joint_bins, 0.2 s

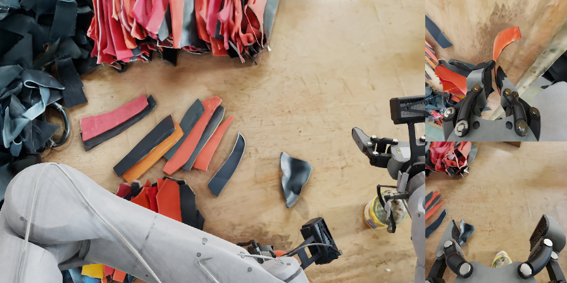R joints -88 -80 92 -125 -76 -3 63, 462 -237 205, 81 14 -57, 16 -99 -2, 121. L joints 13 -86 16 -109 37 48 -87, 230 -31 102, 24 5 -97, -85 -46 -23, 2. Camera 191 50 1025, 27 1 -96, 4 -100 0

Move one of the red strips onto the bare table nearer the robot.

128 128 128 128 128 128 128 255 126 114 140 137 109 138 147 0
